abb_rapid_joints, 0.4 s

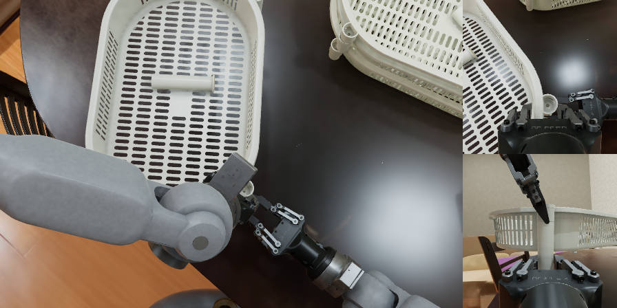R joints -62 38 -38 96 33 43 -3, 338 -28 135, 58 81 9, 82 -57 -6, 26. L joints -39 -65 90 -126 -148 12 -55, 345 -24 204, 32 -21 -93, -59 -81 -2, 42. Camera 171 -17 1194, 23 1 -97, 6 -100 0
T_ROB_R: MoveAbsJ [-61.6,37.7,-37.7,95.9,33.2,43.4,-3.0], vmax, fine, tool0;
T_ROB_R: g_MoveTo 26.0;
T_ROB_L: MoveAbsJ [-39.4,-64.7,90.5,-126.0,-148.0,12.4,-55.2], vmax, fine, tool0;
T_ROB_L: g_MoveTo 42.4;

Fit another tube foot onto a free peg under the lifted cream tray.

T_ROB_R: MoveAbsJ [-62.2,38.2,-37.1,95.6,33.1,43.7,-3.4], vmax, fine, tool0;
T_ROB_R: g_MoveTo 43.6;
T_ROB_L: MoveAbsJ [-39.4,-64.8,90.4,-126.0,-148.1,12.4,-55.3], vmax, fine, tool0;
T_ROB_L: g_MoveTo 0.0;
